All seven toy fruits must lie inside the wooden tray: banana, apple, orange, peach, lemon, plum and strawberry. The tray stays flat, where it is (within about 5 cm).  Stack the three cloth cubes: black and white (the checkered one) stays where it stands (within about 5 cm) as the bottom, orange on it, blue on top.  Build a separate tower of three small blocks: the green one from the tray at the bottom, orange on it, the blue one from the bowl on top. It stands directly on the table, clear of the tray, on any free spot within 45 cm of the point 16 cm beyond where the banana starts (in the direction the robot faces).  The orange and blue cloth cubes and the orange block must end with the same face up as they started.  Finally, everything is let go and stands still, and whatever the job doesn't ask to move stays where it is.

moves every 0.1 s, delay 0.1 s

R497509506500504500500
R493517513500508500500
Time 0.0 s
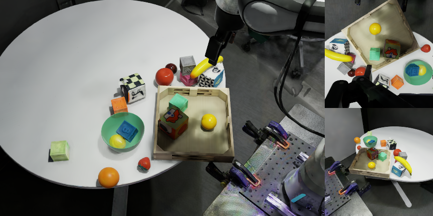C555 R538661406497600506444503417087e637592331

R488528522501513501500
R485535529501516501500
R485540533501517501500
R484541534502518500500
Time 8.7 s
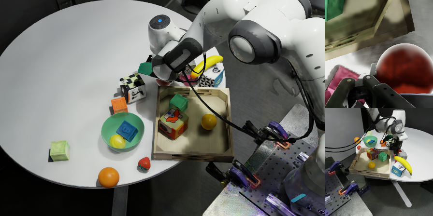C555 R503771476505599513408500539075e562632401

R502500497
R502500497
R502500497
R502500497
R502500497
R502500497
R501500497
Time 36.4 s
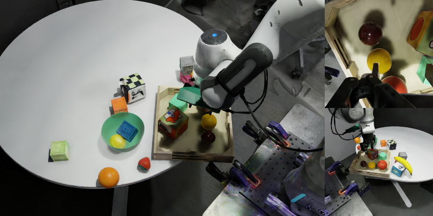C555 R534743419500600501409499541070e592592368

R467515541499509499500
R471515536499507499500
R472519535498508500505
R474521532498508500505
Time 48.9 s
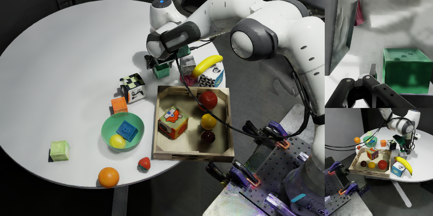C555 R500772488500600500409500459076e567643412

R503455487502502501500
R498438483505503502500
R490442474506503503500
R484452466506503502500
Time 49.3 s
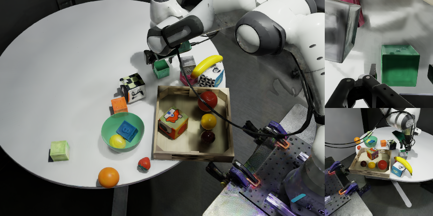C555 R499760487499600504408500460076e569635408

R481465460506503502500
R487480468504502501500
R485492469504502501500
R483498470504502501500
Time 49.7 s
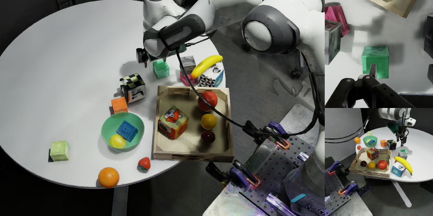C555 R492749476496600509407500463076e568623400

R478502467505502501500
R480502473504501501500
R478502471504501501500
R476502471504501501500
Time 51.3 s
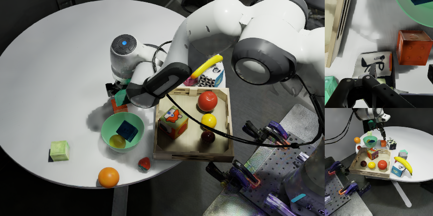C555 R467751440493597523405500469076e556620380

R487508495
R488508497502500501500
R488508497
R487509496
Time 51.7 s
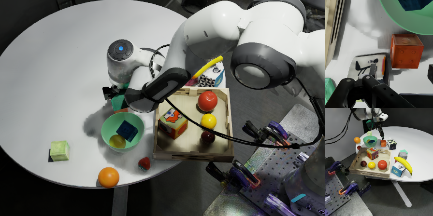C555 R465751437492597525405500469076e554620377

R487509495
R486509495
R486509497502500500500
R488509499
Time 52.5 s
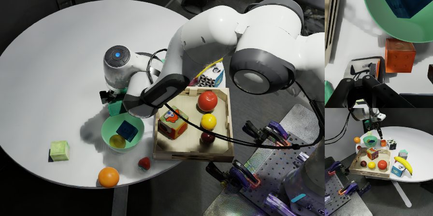C555 R463751433492596526405500470076e553621375

R490507504
R491506503
R493503502
R496501501
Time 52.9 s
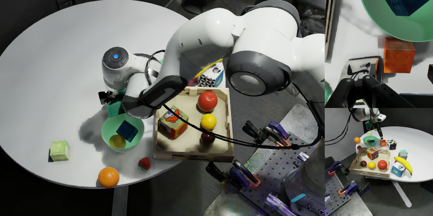C555 R461753434492596527405500469076e552622375

hold
R501498499
R502498499
R502499499
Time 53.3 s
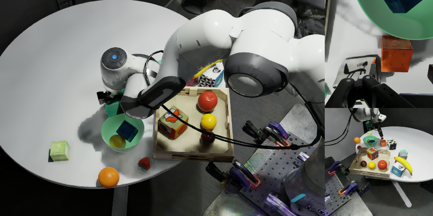C555 R460753435491596527405500469076e551624376

R502499499
R502499499
R502499499
R502499499
R502499499
R502499498
R499510503499501500500
R496520507499503500500
R496520507
R494527509
R493528510
R492528510
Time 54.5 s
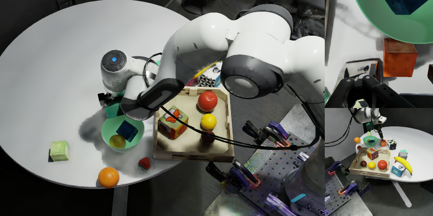C555 R461758436493596527404501471076e550626377

R492526510
R491520508
R491517508
R492515507
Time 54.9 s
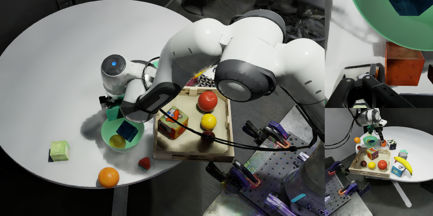C555 R461764437494596527404502471076e547631378

R492514506
R493515506
R493514505
R494512505
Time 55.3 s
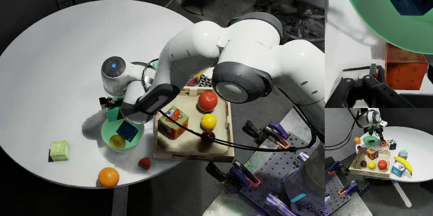C555 R461766438494596527404502471076e547633379

R494510505
R494508504
R494507504
R494506504
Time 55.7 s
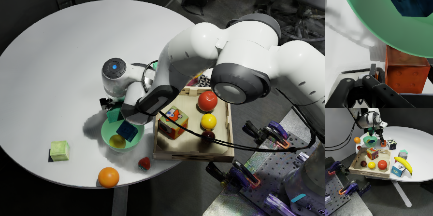C555 R461768438494596527404502471076e546634379

R494506504
R495506504
R495506504
R496506503500501502460
R497504502500501501460
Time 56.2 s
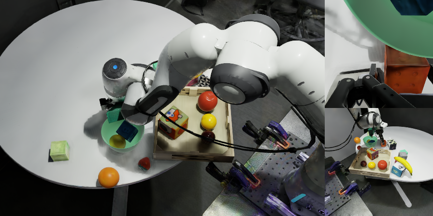C555 R460769438493596527404501472075e546635379

R498502501500500500460
R499500500500500500460
R500499500500500500460
R501499499500500500460
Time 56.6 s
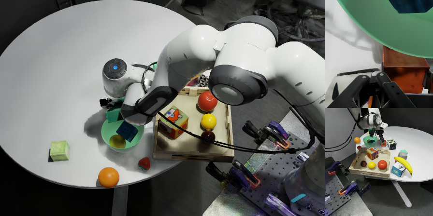C555 R459770439492596526404500473048e545636380

R501499499500500500460
R501499499500499499460
hold
hold
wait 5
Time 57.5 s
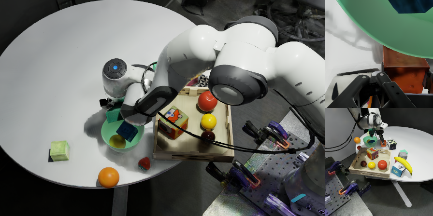C555 R459770439492596526404500472048e545636380

hold
R502499500
R502499500
R506488498
R511477495
R510455495
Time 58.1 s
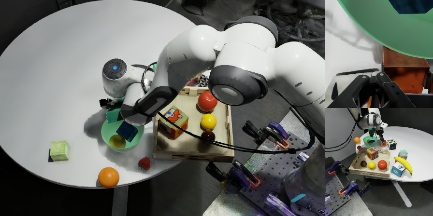C555 R459769439492596526404500472048e546635379

R511436494500499500490
R515423499499497500490
R521417504499497500490
R530433512498497499490
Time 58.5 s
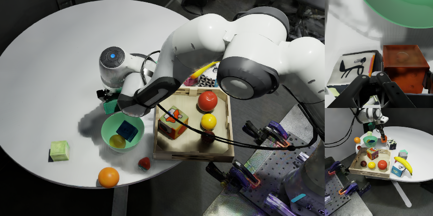C555 R458754440492596528405500470048e550627378

R536450520498497500490
R539467524498497500490
R530483515498497500490
R529494516497498500490
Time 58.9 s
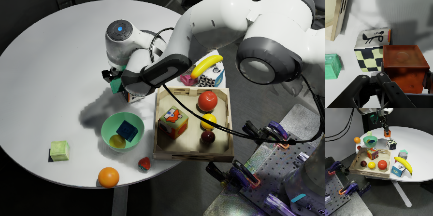C555 R466738449492596528405501468048e558617378

R527500518497497501490
R530502524498497501490
R524500519498498502490
R522501522499498503490
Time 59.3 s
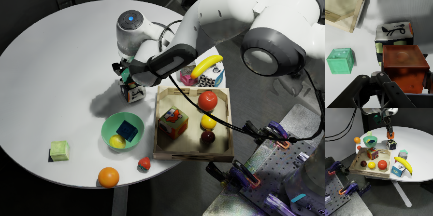C555 R474738457494596527406503466048e561615382

R521502523499498504490
R523504528499497504490
R518503522499498504490
R519505525499498503490
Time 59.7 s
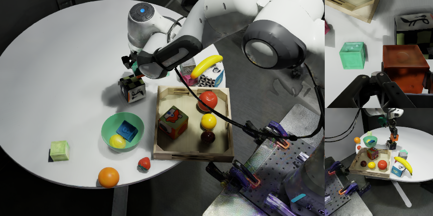C555 R481739465493596526407503465048e563615386

R518507527499498503490
R519510531499497504490
R514509526500498504490
R515512529500498504490
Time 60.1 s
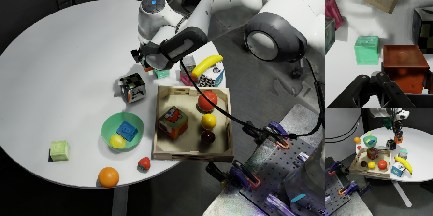C555 R489740474493597525407503463048e566616390

R514514530500498504490
R514515531500498504490
R510514529500498504490
R506516525501498504490
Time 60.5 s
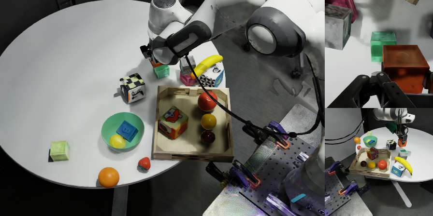C555 R496744482493597525408503462048e568618395

R501516519501498504490
R498517515501498503490
R496516513500498503490
R495513512500498504490
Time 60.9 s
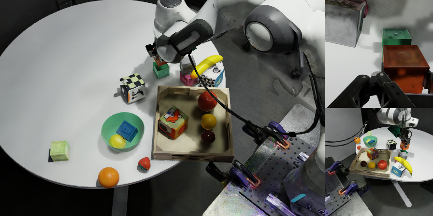C555 R500748487492597524408503460048e569620398

R495511509501499504490
R495510507501499504490
R495511504501500504490
R494511502501500504490
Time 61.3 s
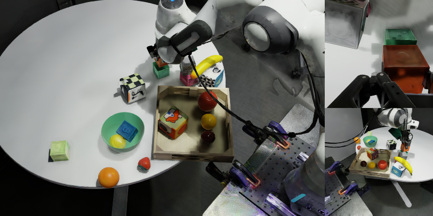C555 R501751488492597524409503459048e569623400

R495510502501500504490
R495507502501500504490
R495504503501500503490
R495502503501500503490
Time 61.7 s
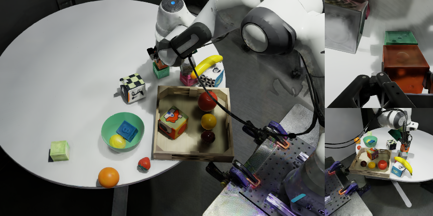C555 R501753488492597524409502459048e568624401

R495501503501500503490
R495501503501500503490
R496502503
R497502502
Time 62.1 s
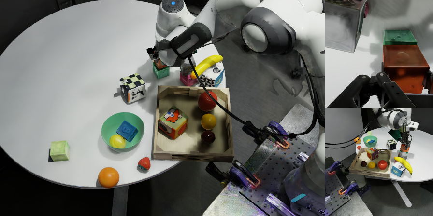C555 R500753488490596525409501459048e568624401

R498502501
hold
hold
hold
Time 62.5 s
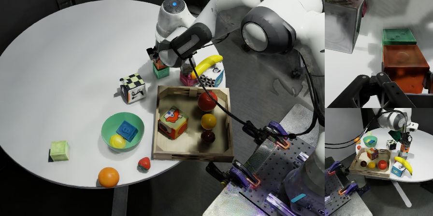C555 R499754488489596525409500459048e569624402

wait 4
R501502500
R500503500
R500504500
R500504501
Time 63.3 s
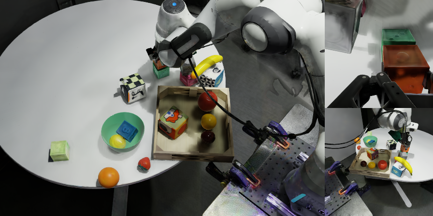C555 R499754488489596525409500459048e569625402

R499504501
R499503501
R499502501
R500502501
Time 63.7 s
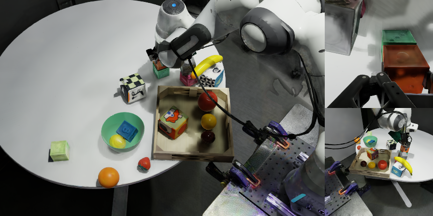C555 R499755488489596525409500459048e568625402

R500501500500500500529
R500501500500500500529
R500500500500500500529
R500500500500500500521
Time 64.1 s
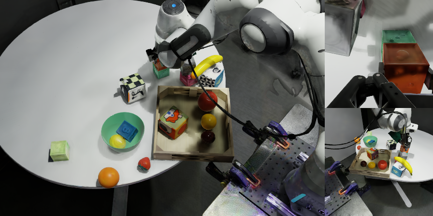C555 R499756489489596524409500459060e568626402

R500500500500500500512
hold
hold
hold
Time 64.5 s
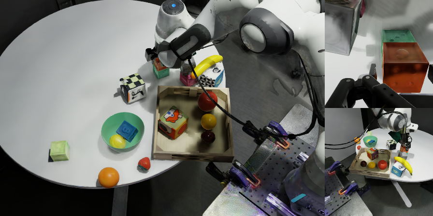C555 R499755489489596525409500459077e568625402

R505490493
R509479486500501500500
R509463476501509501500
R509449466501516502500
R504450454501521501500
R502457445500522501500
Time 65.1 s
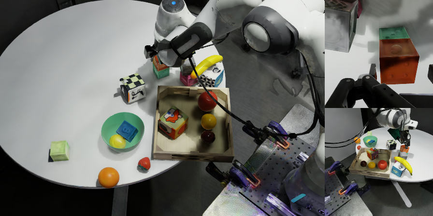C555 R498749486489596527406499466077e568621398

R502468442499522500500
R502480442499520500500
R501488444499519499500
R500493445499518499500
